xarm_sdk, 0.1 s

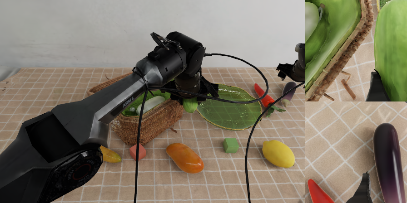R 589 -516 102, 50 -43 -75, -66 -75 -1, 68. L 422 -87 154, 39 -25 -88, -23 -96 17, 42. Camera 15 27 516, 74 -1 -67, 0 -100 1
right.set_servo_cartesian([588.9, -515.6, 102.0, -179.2, -41.1, -42.0])
right.set_gripper_position(582)
left.set_servo_cartesian([422.0, -87.4, 154.2, 169.2, -25.9, -8.9])
left.set_gripper_position(363)

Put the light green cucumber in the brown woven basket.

right.set_servo_cartesian([589.0, -515.6, 102.2, -179.2, -41.1, -41.9])
left.set_servo_cartesian([433.2, -62.9, 166.3, 173.2, -27.5, -23.2])
left.set_gripper_position(0)
